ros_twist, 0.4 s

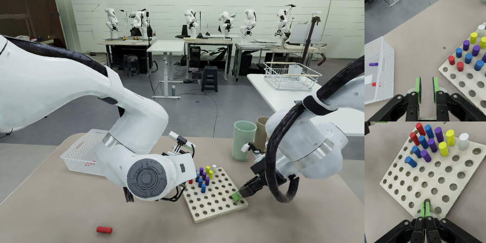R 399 -169 31, 4 65 -76, 79 -49 -38, 0. L 443 55 86, 77 -2 -64, -30 -89 -34, 24. Camera -87 -11 565, 88 4 -48, 5 -100 1

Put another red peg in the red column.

right_twist: {linear: {x: 0.000, y: 0.000, z: 0.000}, angular: {x: 0.00, y: 0.00, z: 0.00}}
right_gripper: {position: 0.000}
left_twist: {linear: {x: 0.032, y: 0.122, z: 0.032}, angular: {x: 0.40, y: 0.29, z: -0.01}}
left_gripper: {position: 0.024}
